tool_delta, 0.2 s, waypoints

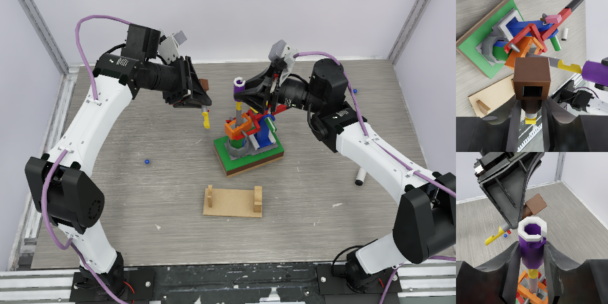R 25 638 540, -94 0 34, 34 -1 94, 24. L -64 683 548, 71 62 35, 70 -68 -21, 20. Camera 959, -1 86 51, 100 1 0

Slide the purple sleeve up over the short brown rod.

R494499501501499501489 L500500500500500500487
